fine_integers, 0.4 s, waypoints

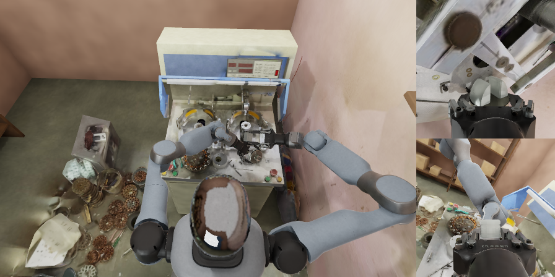R 511 -146 263, 30 88 -37, 88 -10 47, 42. L 537 -221 30, -17 -78 -60, 70 -52 49, 81. Camera -132 15 1193, 56 3 -83, 4 -100 -1
51086,-14592,26297,-14695,-17956,-14674,4196,53733,-22058,3006,21440,7820,-6097,8069

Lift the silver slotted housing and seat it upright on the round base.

51169,-14578,26260,-14258,-18705,-15029,0,53706,-20810,6094,20740,9454,-6577,4020
